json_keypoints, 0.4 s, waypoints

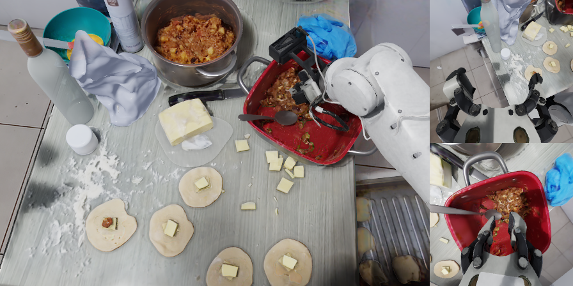R 634 -124 125, 44 31 -85, 71 -70 11, 28. L 355 440 260, 75 -31 -58, -40 -92 -3, 120. Camera 189 8 815, 39 5 -92, 12 -99 0
{"right": {"points": [581.9, -160.8, 226.5, 617.1, -107.3, 122.2, 651.2, -141.0, 127.6]}, "left": {"points": [264.1, 477.4, 329.2, 326.6, 376.2, 257.4, 382.8, 504.6, 262.1]}}

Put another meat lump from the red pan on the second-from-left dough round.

{"right": {"points": [628.1, -219.2, 189.0, 667.1, -167.2, 85.2, 699.5, -203.3, 90.9]}}
